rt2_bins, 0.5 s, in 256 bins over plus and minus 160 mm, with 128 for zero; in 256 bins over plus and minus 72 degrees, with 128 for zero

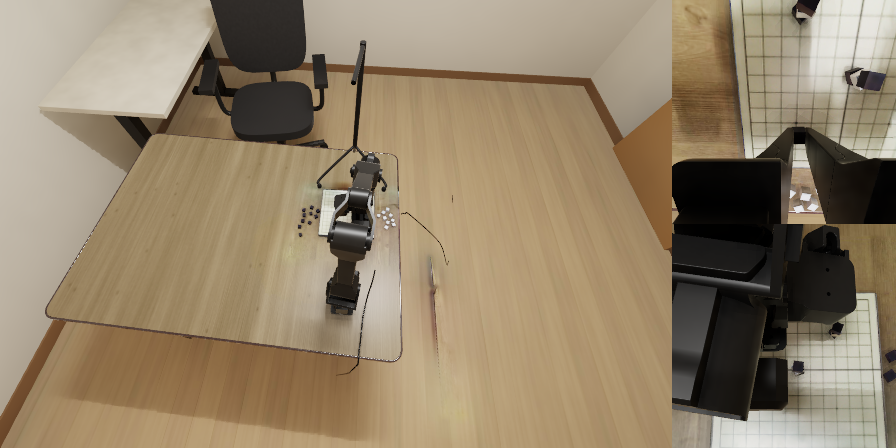R 272 -38 47, 0 0 -100, 100 3 0, 8. Camera -199 3 865, 48 4 -88, 9 -100 0

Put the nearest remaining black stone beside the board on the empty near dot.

0 128 129 121 128 128 128 241
